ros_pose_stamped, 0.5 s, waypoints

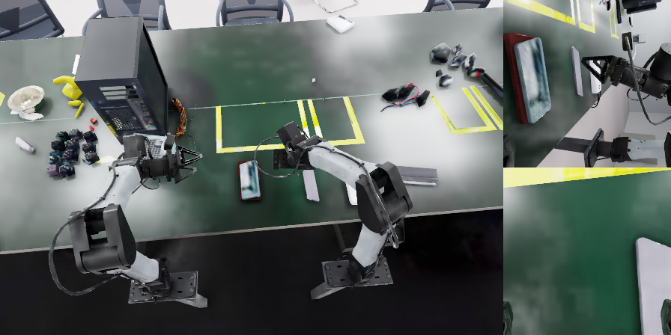R 381 -140 92, 41 2 -91, -6 -100 -5, 97. L 338 187 196, 26 -91 -33, -8 -36 93, 98. Camera -127 23 946, 50 -2 -86, -7 -100 -2
right_pose: {position: {x: 0.3807, y: -0.1405, z: 0.0918}, orientation: {x: -0.977, y: 0.036, z: -0.211, w: 0.016}}
right_gripper: {position: 0.0971}
left_pose: {position: {x: 0.3382, y: 0.1873, z: 0.1958}, orientation: {x: 0.813, y: 0.043, z: 0.133, w: 0.565}}
left_gripper: {position: 0.0976}

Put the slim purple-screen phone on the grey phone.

right_pose: {position: {x: 0.3613, y: -0.2145, z: 0.0647}, orientation: {x: -0.982, y: 0.005, z: -0.190, w: 0.017}}
right_gripper: {position: 0.0982}
left_pose: {position: {x: 0.3380, y: 0.1871, z: 0.1960}, orientation: {x: 0.813, y: 0.043, z: 0.133, w: 0.566}}
left_gripper: {position: 0.0979}
